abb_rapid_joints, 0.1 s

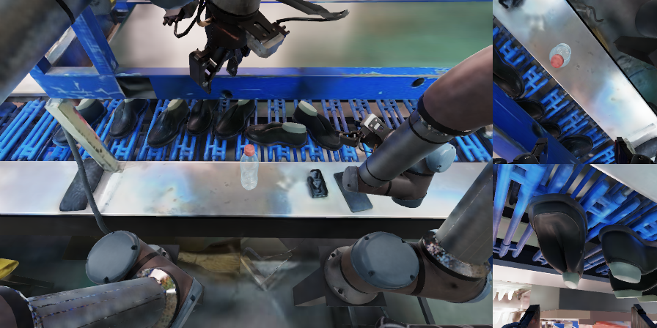R joints -97 -112 -149 47 123 -19, 463 -346 153, 77 46 -46, -51 86 0, 87. L joints -121 -75 -87 -105 108 -78, 299 62 472, 22 25 -94, -75 66 0, 69. Camera -117 -3 774, 56 1 -83, 1 -100 -1
T_ROB_R: MoveAbsJ [-97.3,-112.5,-148.6,47.4,123.2,-19.2], vmax, fine, tool0;
T_ROB_R: g_MoveTo 87.4;
T_ROB_L: MoveAbsJ [-120.8,-75.0,-87.1,-104.5,108.2,-78.2], vmax, fine, tool0;
T_ROB_L: g_MoveTo 69.3;

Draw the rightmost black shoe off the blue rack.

T_ROB_R: MoveAbsJ [-97.1,-115.5,-145.9,46.8,124.1,-20.3], vmax, fine, tool0;
T_ROB_L: MoveAbsJ [-122.4,-77.7,-83.7,-107.0,106.4,-83.1], vmax, fine, tool0;
T_ROB_L: g_MoveTo 69.6;
